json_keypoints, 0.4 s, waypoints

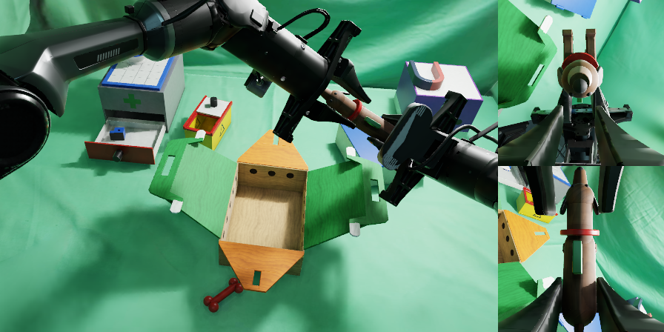R 367 -142 191, 80 52 -31, 56 -45 70, 30. L 347 -83 241, 14 -79 -60, 54 -45 71, 30. Camera -130 16 575, 72 5 -69, 10 -99 4
{"right": {"points": [271.1, -204.1, 227.3, 353.0, -130.7, 173.3, 380.8, -153.0, 207.8]}, "left": {"points": [330.6, 11.7, 313.0, 360.8, -93.9, 258.6, 333.7, -71.6, 223.1]}}

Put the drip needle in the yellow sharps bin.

{"right": {"points": [271.1, -204.1, 227.3, 361.3, -137.3, 183.6, 372.5, -146.3, 197.5]}, "left": {"points": [340.7, -12.3, 292.1, 369.4, -119.1, 239.3, 342.0, -96.8, 203.3]}}
